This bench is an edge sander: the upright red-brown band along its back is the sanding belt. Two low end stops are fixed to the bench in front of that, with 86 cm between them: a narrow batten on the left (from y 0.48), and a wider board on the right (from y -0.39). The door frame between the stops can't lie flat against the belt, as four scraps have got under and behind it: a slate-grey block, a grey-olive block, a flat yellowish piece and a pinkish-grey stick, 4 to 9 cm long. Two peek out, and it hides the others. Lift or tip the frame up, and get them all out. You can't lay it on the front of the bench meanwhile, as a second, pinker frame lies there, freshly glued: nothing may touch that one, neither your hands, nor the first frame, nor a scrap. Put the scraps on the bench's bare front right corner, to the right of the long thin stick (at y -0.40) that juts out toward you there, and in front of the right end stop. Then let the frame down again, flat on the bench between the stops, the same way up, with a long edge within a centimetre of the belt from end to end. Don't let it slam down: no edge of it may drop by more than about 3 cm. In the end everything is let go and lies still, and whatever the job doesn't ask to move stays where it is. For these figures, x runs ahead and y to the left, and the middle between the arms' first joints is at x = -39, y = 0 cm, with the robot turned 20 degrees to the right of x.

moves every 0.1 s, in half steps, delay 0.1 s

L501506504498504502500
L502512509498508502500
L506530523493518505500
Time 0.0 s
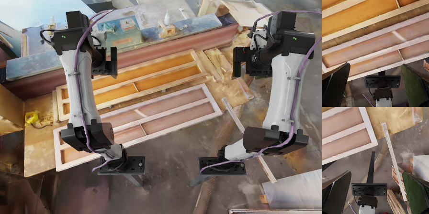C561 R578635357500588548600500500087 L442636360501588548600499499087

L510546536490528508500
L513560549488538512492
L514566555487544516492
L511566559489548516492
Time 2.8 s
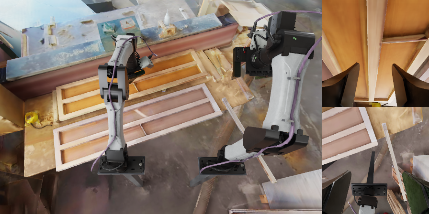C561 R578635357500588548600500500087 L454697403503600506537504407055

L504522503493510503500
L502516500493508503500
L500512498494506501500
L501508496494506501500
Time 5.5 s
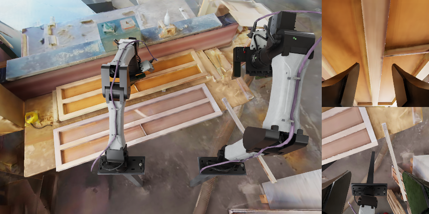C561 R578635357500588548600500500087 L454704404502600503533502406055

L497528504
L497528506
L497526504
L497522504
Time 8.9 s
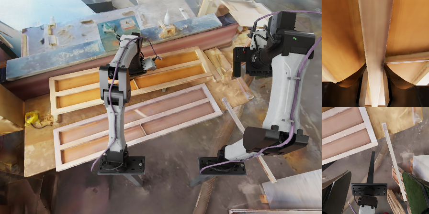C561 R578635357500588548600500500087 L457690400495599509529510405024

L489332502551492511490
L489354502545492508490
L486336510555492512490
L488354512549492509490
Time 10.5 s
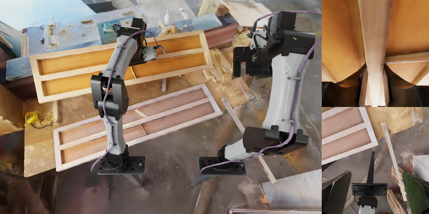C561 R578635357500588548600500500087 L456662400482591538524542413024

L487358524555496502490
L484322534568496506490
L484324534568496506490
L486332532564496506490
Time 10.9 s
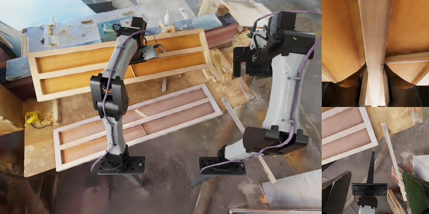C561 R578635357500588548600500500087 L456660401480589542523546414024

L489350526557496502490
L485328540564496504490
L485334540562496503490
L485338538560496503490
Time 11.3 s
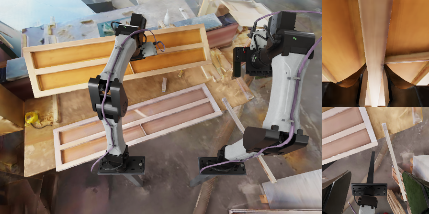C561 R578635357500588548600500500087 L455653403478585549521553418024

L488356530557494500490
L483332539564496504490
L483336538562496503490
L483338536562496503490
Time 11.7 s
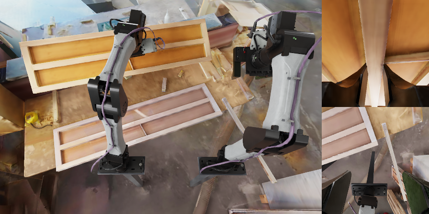C561 R578635357500588548600500500087 L454650405477582552520557420024

L484350532559494501490
L480324543568494504490
L479326539566494504490
L481330537565494502490
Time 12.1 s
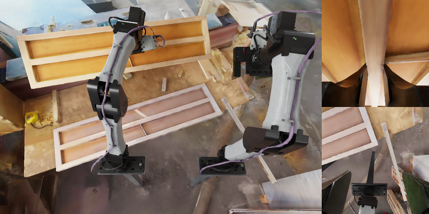C561 R578635357500588548600500500087 L454645408476578558517562424024

L484350532559492501490
L480326543566494504490
L478332541564494504490
L479338539563494501490
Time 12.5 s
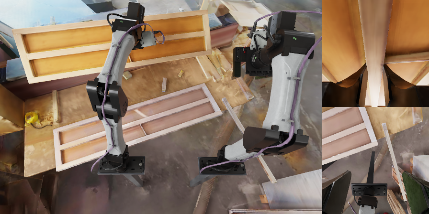C561 R578635357500588548600500500087 L454638410476573564515568428024

L477332549568492504490
L478348541562492503490
L479352539560492503490
L475332548569492503490
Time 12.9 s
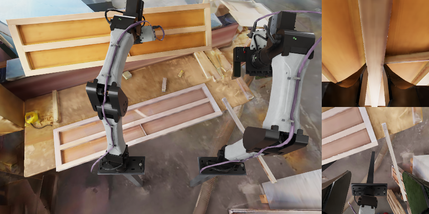C561 R578635357500588548600500500087 L453633413475568568512572432024

L476338544565492502490
L476344540563492501490
L476358530559490499490
L474358530559490499490
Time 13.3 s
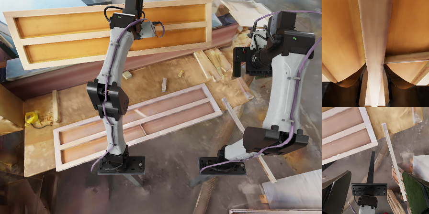C561 R578635357500588548600500500087 L453629415475565572510576435024

L475360528557490498490
L473350534561490499490
L474352532561490499490
L475356526560490497490
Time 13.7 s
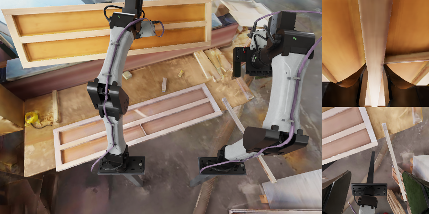C561 R578635357500588548600500500087 L453628417474563573509577437024

L476360522558490496490
L478362520558490496490
L478362520558490496490
L478362520558490496490
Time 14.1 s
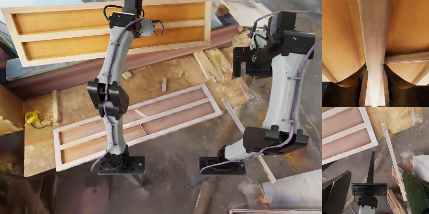C561 R578635357500588548600500500087 L453627417474562574509578437024

L480368519556490496490
L485380517552492495490
L493402515544496494490
L502424511534500494490
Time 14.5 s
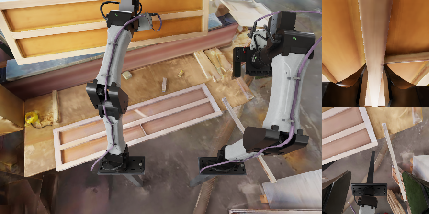C561 R578635357500588548600500500087 L449619419469553579511585448024

L507436507528502493490
L509448508523504494490
L509460508519504495490
L508474510513504496490
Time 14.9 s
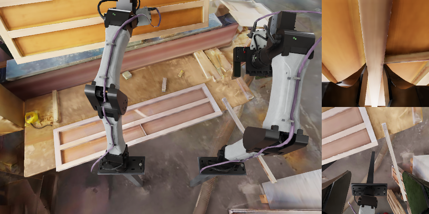C561 R578635357500588548600500500087 L449612419469546584512589456024

L510492510507504497490
L510508512
L508514510
L509516508
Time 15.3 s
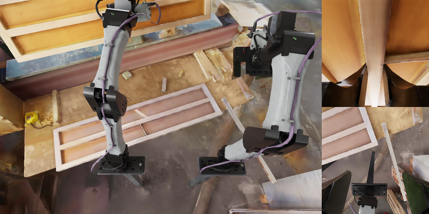C561 R578635357500588548600500500087 L449609419470542586513591460024

L507516507
R495510505502496500500 L507516507
R490520512502492502500 L505516507
R479540527506480503500 L505514507
R468548541513470505500 L503514507
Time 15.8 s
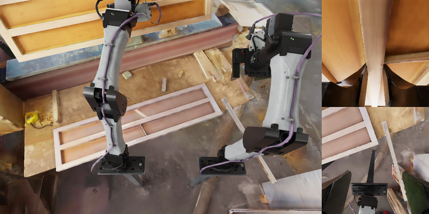C561 R578639358499589545600501501087 L449609419471542586513591460024

R464540540517468505500 L501514506
R460534550523464506500 L499512504
R457532555527462507500 L501512504
R455536557527460507500 L501512504
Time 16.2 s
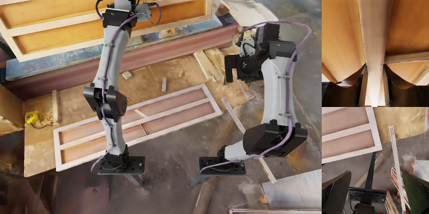C561 R574649362491589546599504512087 L449609419471542586513591460024

R453542558525456507500 L499512504
R452540562527456507500 L499512504
R450542562527456509500 L499512504
R450546564525456509500 L501512504
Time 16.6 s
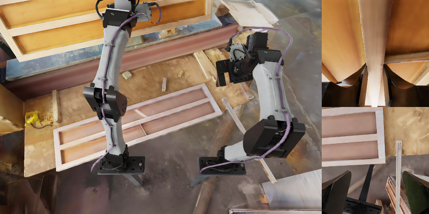C561 R569660369479585549595506530087 L449609419471542586513591460024

R449552566525454509500 L501512504
R449556566521456508500 L501512504
R450560564521456510500 L499510504
R450558564523454510500 L499508504
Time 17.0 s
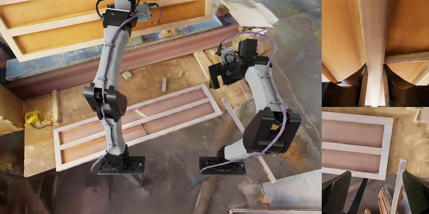C561 R564669375469581549589507545087 L449610420471543586513591460024

R450556560523456510500 L500504502
R446554561521454510500
R441554564521454510500
R440552562521456510500 L498496498
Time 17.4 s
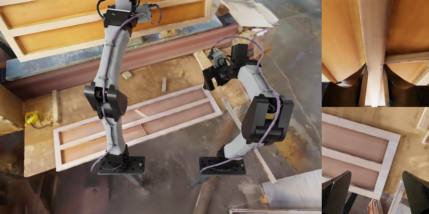C561 R559680383458578547580507560087 L450611420471543585513590459024

R437544566520458512500 L498496498
R434532571520460512500
R431524575520460512500 L500496498
R429506587523462510492
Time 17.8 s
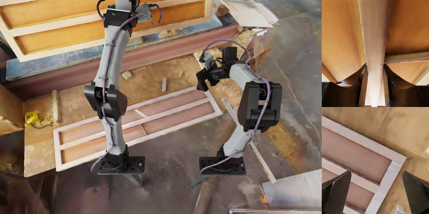C561 R551692392447574541567507574087 L450611420471543585513590459024

R427496588523466510492
R427494586521468510494
R429506578514472511500
R431516575512474510500
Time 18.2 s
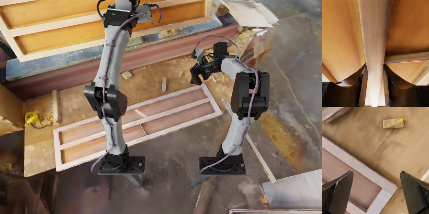C561 R542694405440570539557503582080 L450611420471543585513590459024

R433524567508476510500
R449514545507482507500
R455514536507486507500
R458514531507488507500
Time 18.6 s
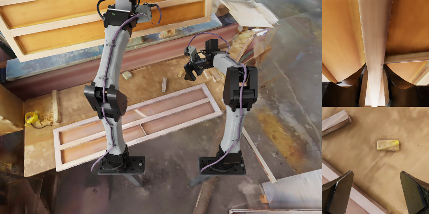C561 R537698413437569536552502585080 L450611420471543585513590459024

R459518537507488507500
R459522535505490507500
R462518528503490507500
R465512524505492507500 L500496498
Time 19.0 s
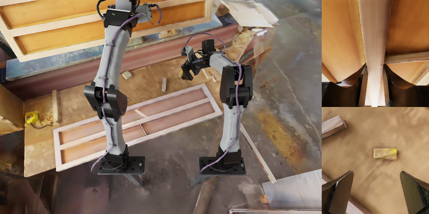C561 R533703417436569535550502587080 L450611420471544585513590458024

R470502519505492507500
R473502515505494507500
R472504517503494507500
R470508519503494507500
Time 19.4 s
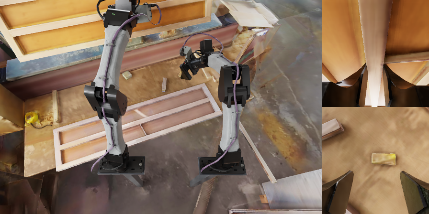C561 R532704419436568536549500587080 L450611420471544585513590458024

R470512519501494506500
R471512515501494506500
R475508512501496506500
R478502508501496506500
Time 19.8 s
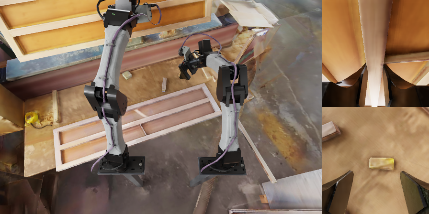C561 R531705421436568535548500587080 L450611420471544585513590458024

R480500507501496506500
R480500507501496506500
R479500506501496506500
R480500507501496506500
R481500505501496506500
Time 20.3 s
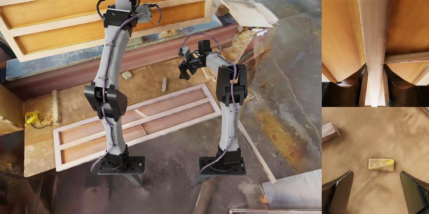C561 R530706421435567536548500587080 L450611420471544585513590458024

R486498501
R492498501
R496496501
hold
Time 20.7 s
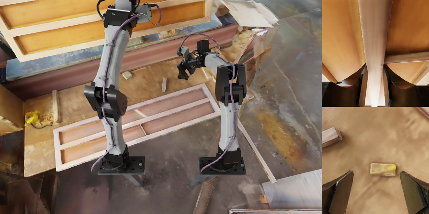C561 R528705422433566535547501588080 L450611420471544585513590458024

hold
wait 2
R503502505500502498500
R504504509500506498500
R505514517498510498500
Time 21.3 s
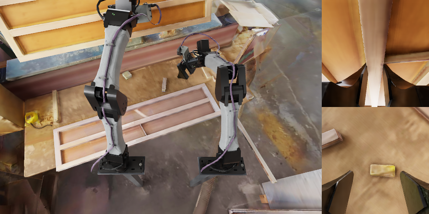C561 R528705422433565535547501588080 L450611420471544585513590458024

R508522522498512498500
R509522520500512498500
R510524512501510496500
R511522508501506494500
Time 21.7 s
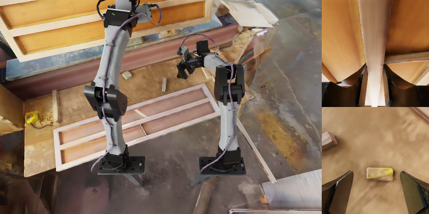C561 R528708424433564537550503586080 L450611420471544585513590458024

R509526504501506494500
R511534498499504494500
R511538496497504493500
R511540494497504493500
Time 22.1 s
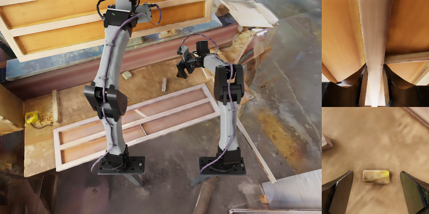C561 R527708426433563539550501586080 L450611420471544585513590458024

R512542490495504493500
R512536490495504493500
R512530490495504493500
R512526490495504493500
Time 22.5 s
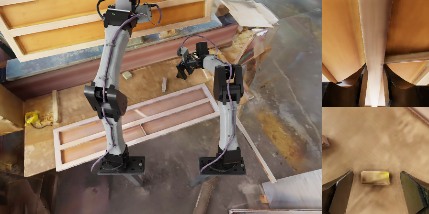C561 R527710426433563539550501586080 L450611420471544585513590458024

R512526490495504493500
R512526490495504493500
R510524490495504495500
R508518491497504495500
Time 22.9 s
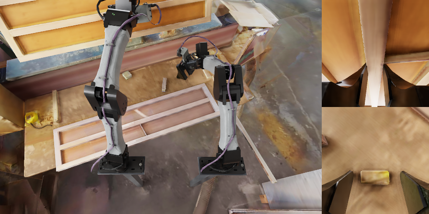C561 R528711426434564539551500586079 L450611420471544585513590458024

R508518487494502497500
R508518487492502497500
R509518485493502495500
R509518485493502495500
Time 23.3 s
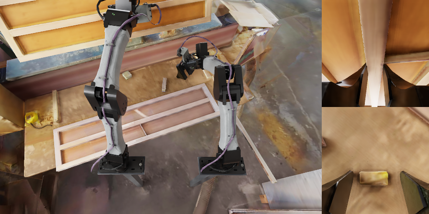C561 R528711427434563540552500586079 L450611420471544585513590458024

R509518485493502495460
R509518485493502495460
R507518483493500495460
R507518483492500497460
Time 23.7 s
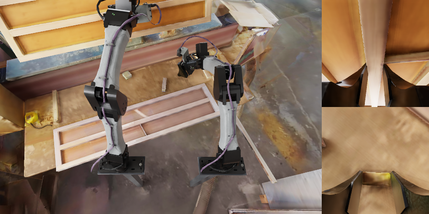C561 R528711427434563541552500585047 L450611420471544585513590458024

R507518483492500497460
R507516483492500497460
R502486502504498503490
R496456524512494510490
R498456522513496508490
R498458522513496508490
R494458521513494508490
R494458521513494508490
R497448516511496506490
R498436512509496506490
R508406499502500500490
R521376486496504497490
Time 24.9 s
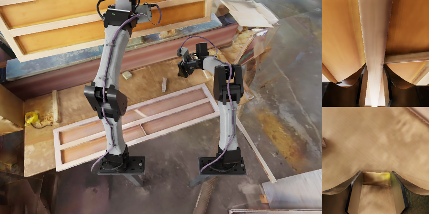C561 R528711427434563540552500586047 L450611420471544585513590458024

R550372485496514497490
R576372488503524496490
R589386494507528497490
R598418490504534499490
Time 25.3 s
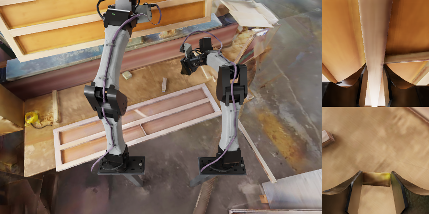C561 R536700424438566542558502581047 L450611420471544585513590458024

R596446487502536500490
R589456490504536501490
R590448496512536500490
R591432503518534501490
